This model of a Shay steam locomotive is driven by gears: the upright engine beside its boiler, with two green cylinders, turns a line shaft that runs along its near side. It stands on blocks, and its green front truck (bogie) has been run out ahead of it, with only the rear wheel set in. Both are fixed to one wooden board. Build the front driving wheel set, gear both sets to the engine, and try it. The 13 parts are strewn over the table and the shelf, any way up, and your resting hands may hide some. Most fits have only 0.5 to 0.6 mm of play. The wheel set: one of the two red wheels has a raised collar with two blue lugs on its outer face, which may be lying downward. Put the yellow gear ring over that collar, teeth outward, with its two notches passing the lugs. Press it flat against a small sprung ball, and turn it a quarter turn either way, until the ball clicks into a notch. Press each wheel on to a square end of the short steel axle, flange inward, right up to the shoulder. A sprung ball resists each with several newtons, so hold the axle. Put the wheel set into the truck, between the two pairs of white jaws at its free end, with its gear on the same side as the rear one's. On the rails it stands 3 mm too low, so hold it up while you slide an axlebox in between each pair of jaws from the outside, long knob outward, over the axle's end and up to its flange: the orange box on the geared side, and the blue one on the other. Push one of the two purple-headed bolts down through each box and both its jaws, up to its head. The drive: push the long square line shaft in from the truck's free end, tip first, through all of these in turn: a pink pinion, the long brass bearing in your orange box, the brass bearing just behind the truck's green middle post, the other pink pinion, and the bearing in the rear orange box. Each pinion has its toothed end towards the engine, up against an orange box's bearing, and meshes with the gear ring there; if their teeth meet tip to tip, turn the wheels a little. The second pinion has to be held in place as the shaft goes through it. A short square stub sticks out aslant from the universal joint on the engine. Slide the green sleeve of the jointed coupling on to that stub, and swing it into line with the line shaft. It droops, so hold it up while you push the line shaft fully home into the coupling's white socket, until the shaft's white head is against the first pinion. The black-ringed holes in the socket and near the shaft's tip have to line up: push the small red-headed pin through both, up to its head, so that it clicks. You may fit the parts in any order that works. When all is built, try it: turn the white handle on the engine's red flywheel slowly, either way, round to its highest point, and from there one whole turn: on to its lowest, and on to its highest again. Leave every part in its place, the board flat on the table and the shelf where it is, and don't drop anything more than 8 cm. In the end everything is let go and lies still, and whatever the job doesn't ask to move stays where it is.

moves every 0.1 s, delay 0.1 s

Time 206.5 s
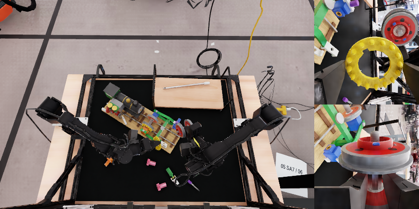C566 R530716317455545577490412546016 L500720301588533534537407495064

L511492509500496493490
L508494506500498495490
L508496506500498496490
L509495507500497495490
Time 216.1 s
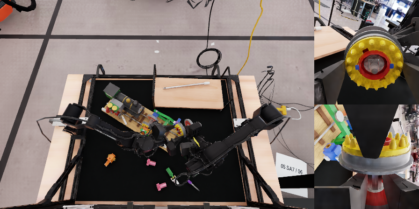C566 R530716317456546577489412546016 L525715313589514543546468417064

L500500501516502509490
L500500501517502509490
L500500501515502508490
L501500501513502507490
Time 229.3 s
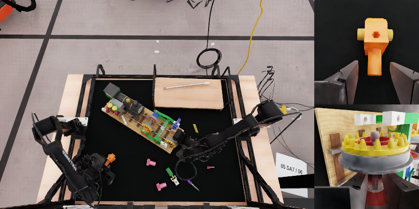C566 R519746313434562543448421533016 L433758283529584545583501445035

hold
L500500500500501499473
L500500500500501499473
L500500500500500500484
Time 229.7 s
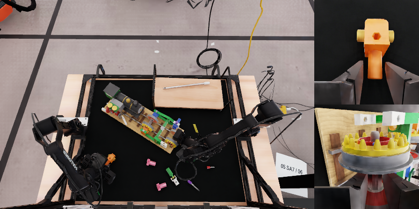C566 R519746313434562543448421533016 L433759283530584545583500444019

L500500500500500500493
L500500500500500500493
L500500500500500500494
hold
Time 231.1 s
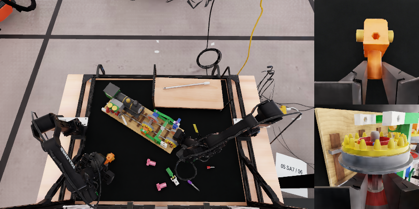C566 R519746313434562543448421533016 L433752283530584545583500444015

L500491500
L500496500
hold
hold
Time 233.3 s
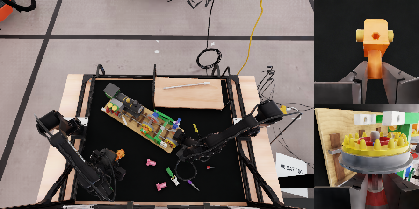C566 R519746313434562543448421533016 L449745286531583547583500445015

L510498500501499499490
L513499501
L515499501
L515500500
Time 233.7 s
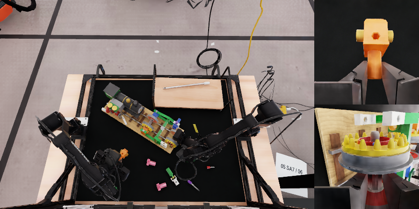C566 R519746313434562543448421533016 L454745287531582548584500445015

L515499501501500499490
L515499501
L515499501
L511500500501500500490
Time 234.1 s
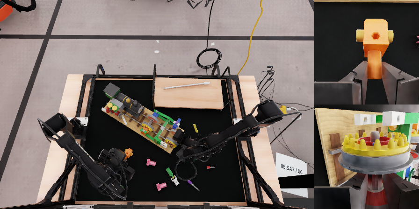C566 R519746313434562543448421533016 L460745287531581549584501445015

L511500500
L513501499
L515501499501500499490
L515501499
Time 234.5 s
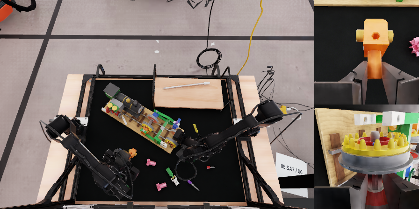C566 R519746313434562543448421533016 L465745287531581550584501445015

L516501500
L515502500500500499490
L515502499
L511501499
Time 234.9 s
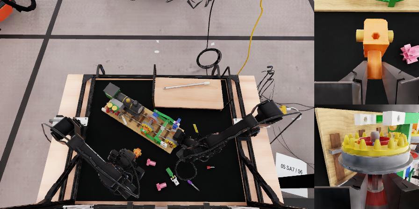C566 R519746313434562543448421533016 L470746287533580551584500445015

L511501499501500499490
L513502500
L515502500
L516502499500500499490
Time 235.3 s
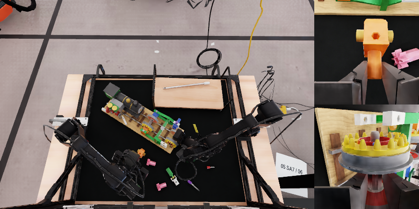C566 R519746313434562543448421533016 L475746287533579551584501445015

L516503499
L515503500501500499490
L515502500
L514502500
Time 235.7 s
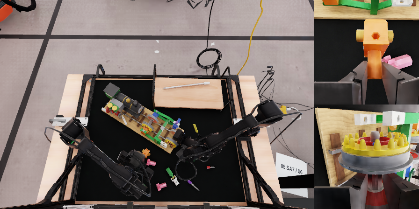C566 R519746313434562543448421533016 L481748287534578552584500445015

L515503501501500499490
L515503501
L514503501
L512502501
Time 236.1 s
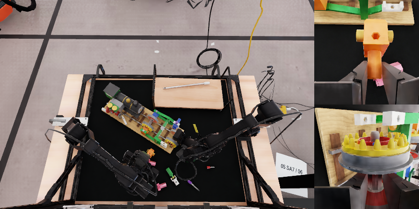C566 R519746313434562543448421533016 L486749287534578553584500445015

L510502500501500499490
L509502500
L509502500
L507501500
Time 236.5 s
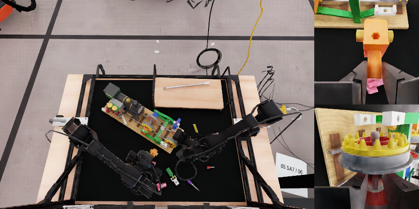C566 R519746313434562543448421533016 L491750288535577554584500445015

L506501501
L505501502
L506500502
L506501502
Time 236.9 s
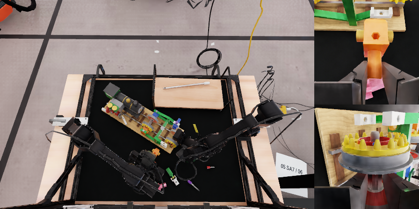C566 R519746313434562543448421533016 L493750288535577554584500445015

L505502501
L505501501
L505500501
L505500502501499499490
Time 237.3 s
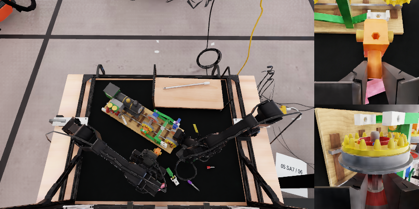C566 R519746313434562543448421533016 L495750289535577553584500445015

L504501502
L504501501
L505501502
L505501501
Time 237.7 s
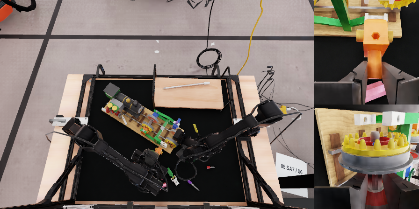C566 R519746313434562543448421533016 L497751290535576554584500446015

L505501502
L503501501
hold
hold
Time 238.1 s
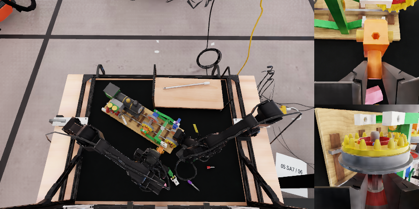C566 R519746313434562543448421533016 L498751290535576555584500446015

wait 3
R498502501
R496503501
R494504501
R494503502
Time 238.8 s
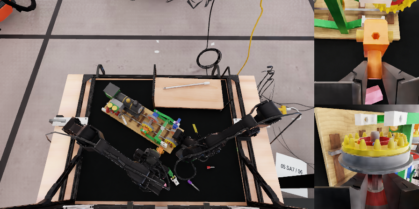C566 R518747313435562543447422533016 L498751290535576554584500446015

R495502501
R496501501
R496501501
R495501501
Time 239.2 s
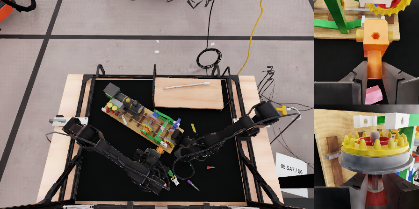C566 R517748313435562543447422533016 L498751290535576554584500446015

R495501502
R495501502
R495501502
R497501501
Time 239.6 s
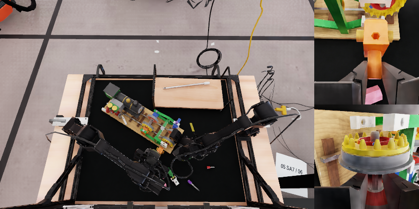C566 R515749314435562543447422533016 L498751290535576554584500446015

R497500501
R496500501
R495500502
R495500502
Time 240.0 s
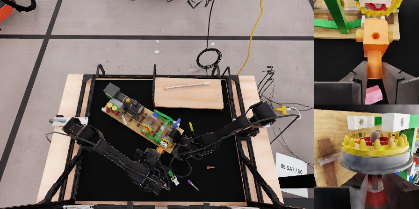C566 R514749315435562543447422533016 L498751290535576554584500446015

R496500502
R497499501
hold
hold
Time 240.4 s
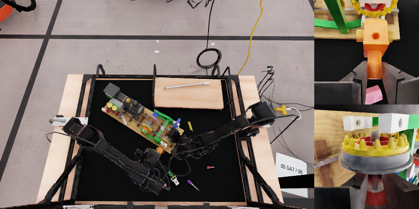C566 R513749316434562543447422533016 L498751290535576554584500446015

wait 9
R501501502
R502501503500499501490
R503502503
R502501503
R502500503
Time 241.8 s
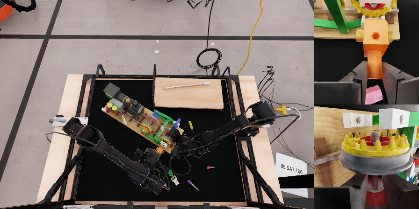C566 R513750316434562542448421532016 L498751290535576554584500446015

R502500504
R503501503
R503500504
R502500503
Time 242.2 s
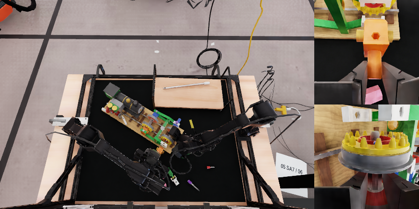C566 R514749317433562542448421533016 L498751290535576554584500446015

R502501502
hold
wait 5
L501500503
L503500504
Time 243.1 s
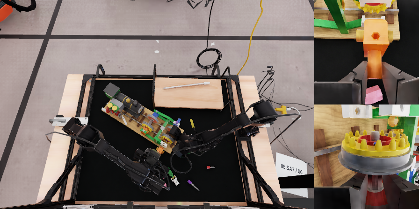C566 R514750318433562542448421533016 L498751290535576554584500446015

L504500506
L503499505
L502499503
L502500503
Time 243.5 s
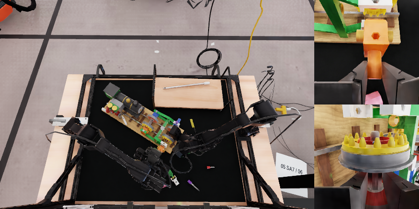C566 R514750318434562542448421533016 L499751292535576554584500446015

L502499503
L502500505
L502500505
L503499504
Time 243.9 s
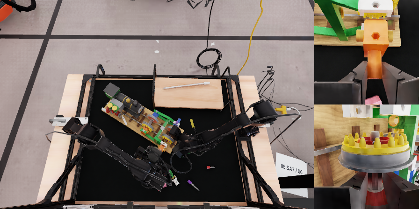C566 R514750318434562542448421533016 L500751293535576554584500446015

L503499504
L503499504
L503499505
L502499504
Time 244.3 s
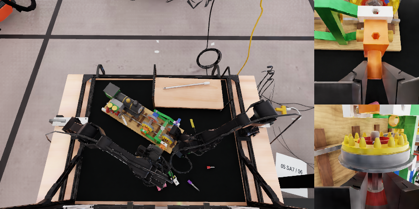C566 R514750318434562542448421533016 L501751295535576554584500446015

L501499502
hold
hold
hold
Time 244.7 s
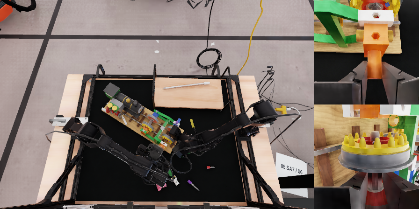C566 R514750318434562542448421533016 L501751296535576554584500446015

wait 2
L502500503501500499490
L503501504
L503501504
L501500503
L502500503
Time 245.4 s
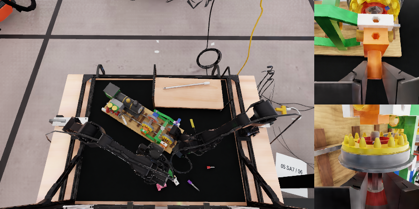C566 R514750318434562542448421533016 L502751297536576555584500446015

L503500504
L503500505
L502500504
L502500504
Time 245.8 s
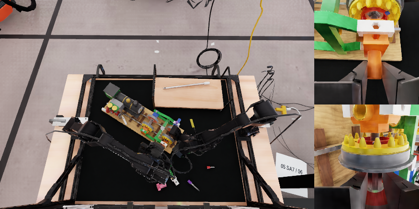C566 R514750318434562542448421533016 L503751299536576555584500446015

L502501504
L502501505
L502500502
L501500502
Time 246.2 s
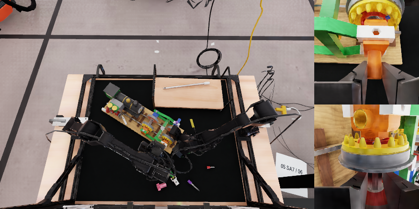C566 R514750318434562542448421533016 L504751300536576555584499446015

L500500502
L500499502
hold
L500500501
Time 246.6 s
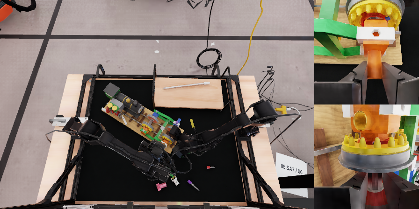C566 R514750318434562542448421533016 L504751300536576554584500446015

L500500500
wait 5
L500500500500500500514
L500501500500500500509
L500501501500500500507
hold
hold
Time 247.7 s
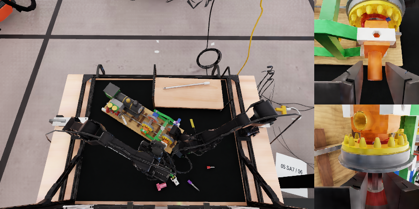C566 R514750318434562542448421533016 L504751300536576555584500446024

hold
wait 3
R500500501500500500514
R500499500500500500510
R500500500500500500508
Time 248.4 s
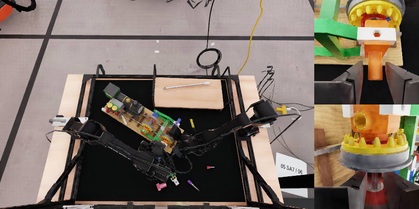C566 R514749318433562542448421533021 L504751300536576555584499446024

hold
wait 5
R504496497 L499497498
R509493495 L497495495
R511491493 L497492494
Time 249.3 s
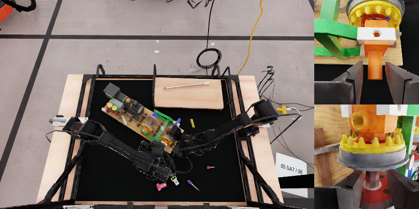C566 R515748318433561542448421532026 L504751300536576555584500446024

R510492494 L497494495
R509492493500499499500 L498494496
R509492493499498499500 L497495496
R509491492499498499500 L497494497
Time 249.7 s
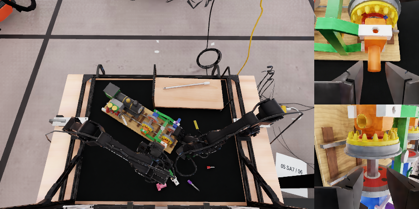C566 R520745315434562542447422532026 L502748298536576555584500446024

R509492491499498499500 L498494497
R510492491499497498500 L497495497
R506494494 L498496498
R503498492498494496506 L495496499499501499500
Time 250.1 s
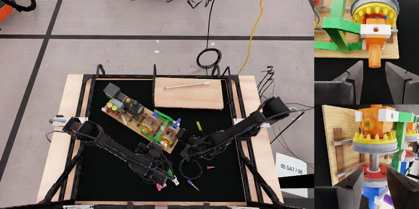C566 R523742312434564539444423531026 L501746297536576555584500446024

R501501487497489493506 L490495499498501499500
R501501489498490493500 L491495499
R501501488498490493500 L491497501498501499500
R502500487497489492500 L489498504498502498500
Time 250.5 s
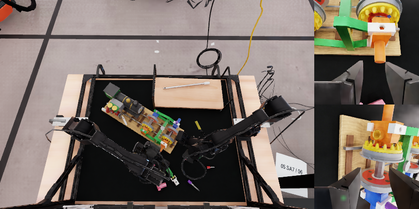C566 R524742308436571529434429526031 L498744296537576553583497445024

R502501489497491493500 L490499504498501498500
R501501489497490493500 L490500504498501498500
R501501487497488492500 L489500504497502498500
R501501489497490493500 L490500504
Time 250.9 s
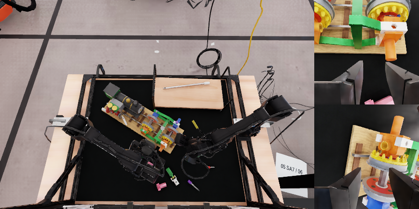C566 R524743303440578517425437519031 L494744298540577550582494443024

R501501489497490493500 L490499504498502499500
R501501488497489492500 L489499505498502498500
R501501489497490493500 L491500504
R501501488497490493500 L491500504498501499500
